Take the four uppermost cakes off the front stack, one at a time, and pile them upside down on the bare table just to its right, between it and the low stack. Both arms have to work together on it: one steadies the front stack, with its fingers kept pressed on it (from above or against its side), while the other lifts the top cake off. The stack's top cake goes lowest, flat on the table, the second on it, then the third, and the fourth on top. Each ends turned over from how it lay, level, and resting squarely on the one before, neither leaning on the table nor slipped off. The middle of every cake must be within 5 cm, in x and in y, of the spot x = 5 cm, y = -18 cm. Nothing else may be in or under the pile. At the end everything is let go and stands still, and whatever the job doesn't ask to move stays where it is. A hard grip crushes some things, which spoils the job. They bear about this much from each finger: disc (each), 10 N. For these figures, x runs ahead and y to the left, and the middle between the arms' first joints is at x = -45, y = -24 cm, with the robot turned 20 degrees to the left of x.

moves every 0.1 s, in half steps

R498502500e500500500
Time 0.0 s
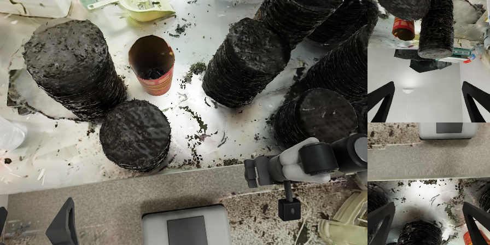C572 R561658264497600495401497490089e627598212 L452592247491564577401502486089e430604150

R490504499497502506500e500502500
R480508500497506512500e498502502
R471512505496512516500e498502502
R465516506496514520500e496504503
R459518509495516524500e495506505
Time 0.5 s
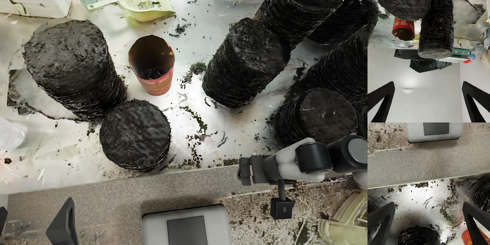C572 R555661264485599492401485498089e627598213 L452592247491564577401502486089e430604150

R452518512495518528500e493506507
R448518518496518530500e493506507
R445518522498520530500e493506509
R445518526500522532500e491506509
R446516528502522532500e491506509
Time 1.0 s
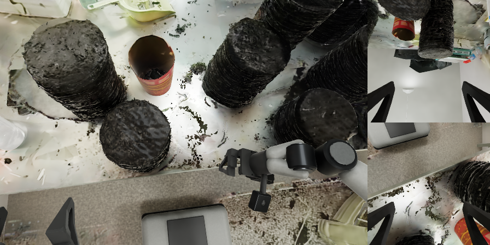C572 R542666267459591494410460516089e625599214 L452592247491564577401502486089e430604150

R450516530504522533500e491506509
R450514530506522533500e491506509
R454514533508522533500e491504509
R460512531510518531500e489504511
R466508530513516530500e489504509
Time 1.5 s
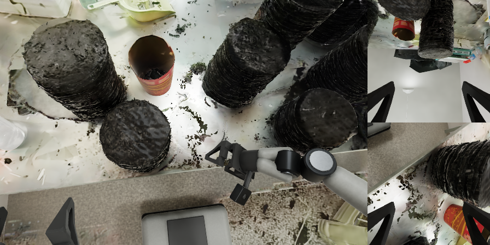C572 R532670273437577507427438528089e623600216 L452592247491564577401502486089e430604150

R468504528515516528500e491504509
R473504521517514528500e491504507
R476502513517510526500e491502507
R482500512517508524500e491502507
R485496508517506522500e491502507
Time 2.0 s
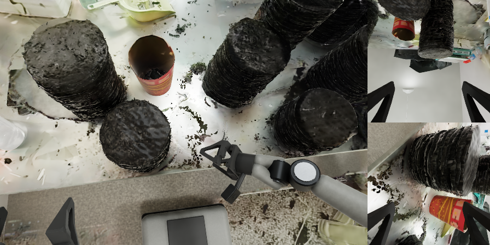C572 R526672278421557525449418526089e621601218 L452592247491564577401502486089e430604150

R487494505518504518500e493500507
R490494499516502516500e493500505
R490492499514502516500e493500505
R492492499511502511500e495500505
R494494497509500507500e496500503
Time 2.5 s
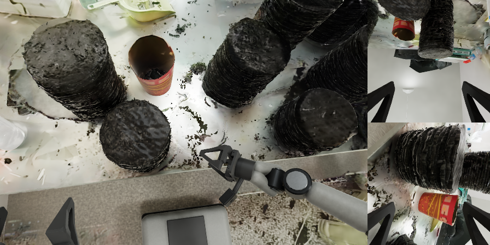C572 R524671277416544533460410518089e620601219 L452592247491564577401502486089e430604150

R496494500507498505500e498500504
Re498500502
R496498498
R496498498
R496496498
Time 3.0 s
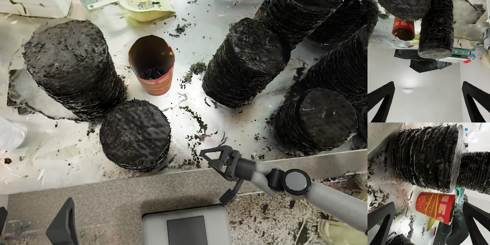C572 R524671278416542533461409516089e619601219 L452592247491564577401502486089e429604150

R496498498
hold
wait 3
R496500503500500500460 L496514532497490492460
R493502507500500500460 L494530566492480485460
R491504509500500500465 L494556600485470476460
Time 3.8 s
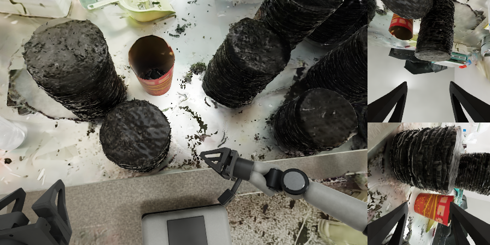C572 R523671278415541533462409515048e619602219 L451595256490567574403511476048e426601154

R491506511500502500486 L494568614483462472460e457458575
R491506511e497524494 L497582612481460470466e460456580
R491506511e497526492 L502574603483460472481
R491510505 L503576593483460472500
R485510494 L504590585481460470505
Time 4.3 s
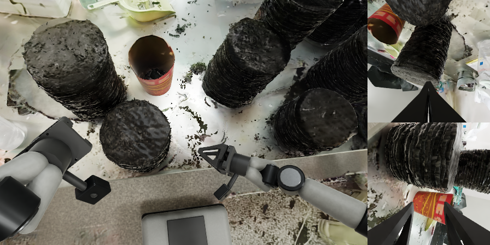C572 R521671281415540535462408514039e617606219 L450616282486581557426529440000e418590173

R488510503 L512600572484462468505
R489510505 L515608562482460468505
R493510507 L521616547482460468505e503444591
R493508509e495522493 L522618539482460468505e513444596
R493508511e493524493 L525604529485464470505
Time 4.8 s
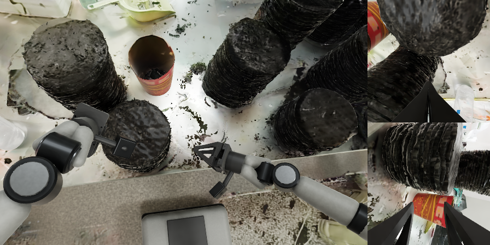C572 R518672284415540535462408514039e616609220 L453645294494592538463534413000e419579194

R489510505 L523590531489466475505
R491510495 L519598508486472478505
R498508496 L519592496486478480505e522498553
R504510497 L515562496491484487505e517486540
R504508497 L503534504497488494505
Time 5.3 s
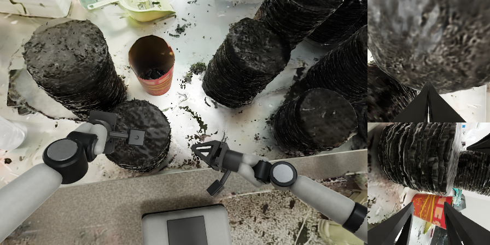C572 R516671284415540534463408514039e615611219 L457664295503596528488529405000e424578207

R502508496 L505502513502496496505
R502508496e501510492 L499500506502498498505e503492508
R502506496e501510492 L502504498500498500505e503492506
L502500500500500500505
R496496500 L504496502500500500505
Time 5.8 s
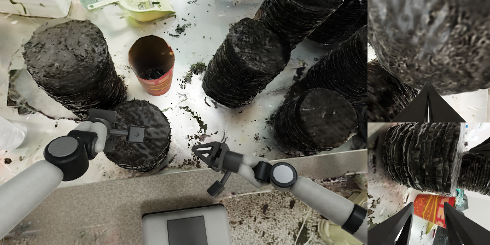C572 R517673283415541534462409515039e615612218 L456665296503596529490529405000e424577209

R498498502 L502498500500500500505
L502498500500500500505
L502498500500500500505
L502500500500500500505
L502500500500500500505
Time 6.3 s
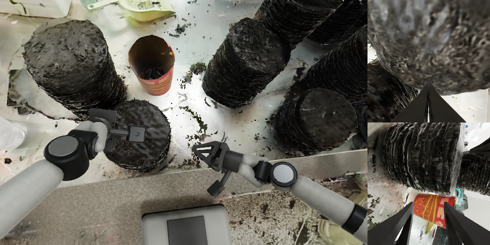C572 R517673283415541534462409515039e615612218 L457665297503596529490529405000e424577209

L500500500500500500505
L500500500500500500505
L500500500500500500505
L500500500500500500505
L500506500500500500505
L500512500500500500505
L498514500500500500505
L498518500500500500505e512474522
L496518502500500500505e515466528
L498510504502502502505
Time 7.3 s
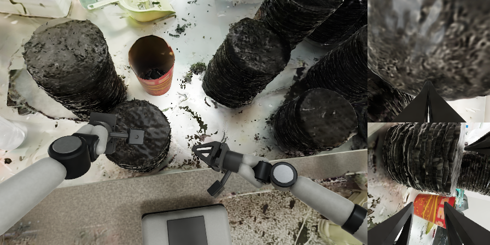C572 R517673283415541534462409515039e615612218 L456669296502596528491529405000e426574213

L507502509504502500505
L502512502502500500505e514480522
L502516502500500498505e519474526
L498514502500502500505
L503510504500502500505
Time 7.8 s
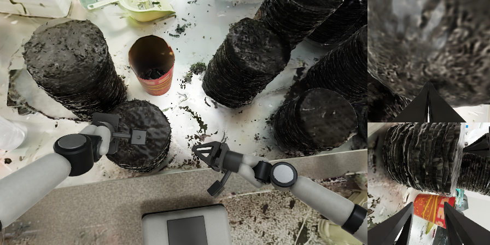C572 R517673283415541534462409515039e615612218 L457671296503596529490530405000e429570217

L500514502500502500505
L498516502500500500505e517486522
L500520498500500498505e519484524
L500500500500500500505
L500500500500500500505
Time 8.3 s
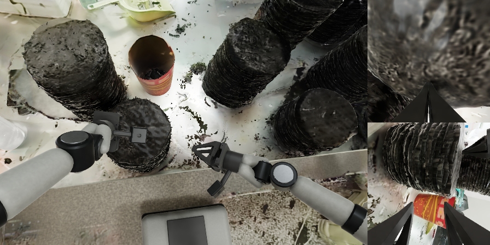C572 R517673283415541534462409515039e615612218 L457671298503595531490531406000e432568220

L498502500500500500505
L498504498500500500505
L498504500500500500505
L498502498498500500505
L498500500496500500505
L498498498496500500505
L500496498498500500505
L498496496498500500505e507484505
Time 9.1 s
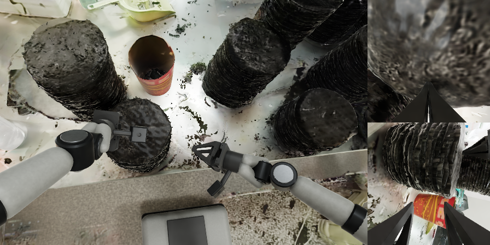C572 R517673283415541534462409515040e615612218 L457671298503595531490531405000e432567220

L498496498498500500505e507484507
L502494500500502500505
L506492501500502498505
L504490500500502498505
L502486500500500500505
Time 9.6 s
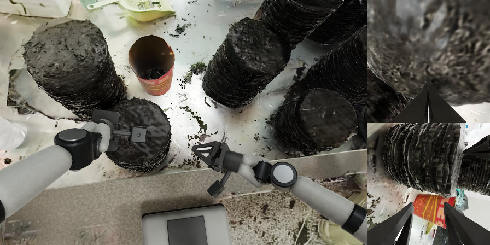C572 R517673283415541534462409515040e615612218 L457670298503595530490530405000e433565221

L500482500500500500505
L500478500500500500505
L484484502500500500505
L471492503498500500505
L457500505498500500505
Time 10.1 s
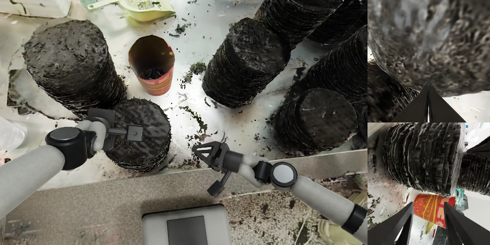C572 R517673283415541534462409515040e615612218 L454667298503595530490530405000e432563219

L451498508500500500505
L449498508500500500505
L451498508500500500505
L457498509500500500505
L461500505498500500505
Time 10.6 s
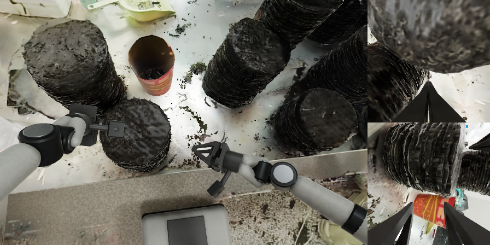C572 R517673283415541534462409515040e615612218 L444666300503595531490531405000e430564217

L478510501498500500505e503502506
L490522499498500500505e507506513
L500528496498502500505
L502524498500502500505
L504514500502500500505
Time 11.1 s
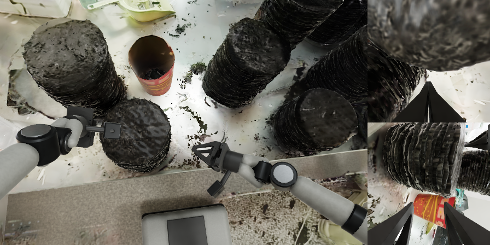C572 R517673283415541534462409515040e615612218 L441671300503596529490529405000e431566219

L504508500500500500505
L516502502500502500505
L526500501500500500505
L530500500500500500505
L532502498500500500505
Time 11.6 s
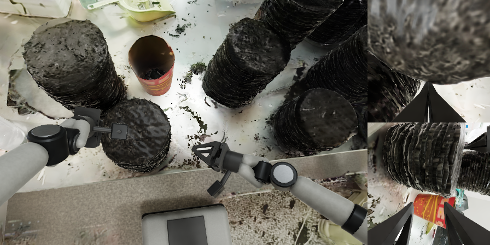C572 R517673283415541534462409515040e615612218 L445671300503596529490529405000e432566220

L528500499502500500505
L532500498502500500505
L531502496500500500505
L532500498500500500505
L530502498500500500505
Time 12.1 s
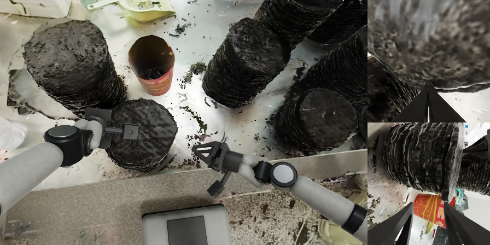C572 R517673283415541534462409515040e615612218 L453671300503595530490530405000e434565222

L532502498500500500505
L531504496500500500505
L533504496500500500505
L521504496498500500505
L508502499498500500505
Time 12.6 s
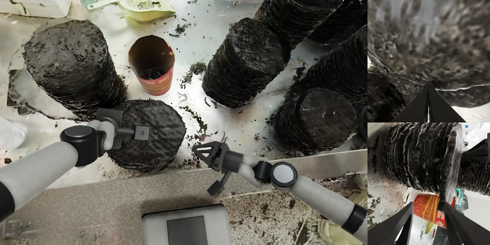C572 R517673283415541534462409515040e615612218 L459671299503595530490530405000e435565223

L492502499500500500505
L484502500500500500505
L484508500500500500505
L486512500500500500505
L494516499498500500505
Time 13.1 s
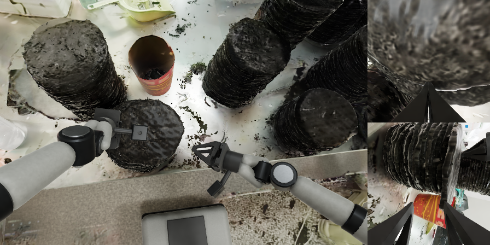C572 R517673283415541534462409515040e615612218 L457672300503595530490530405000e435565223

L496518498498500500505
L497514496500500500505
L501510494500502500505
L500506496498502500505
L500506496498500500505
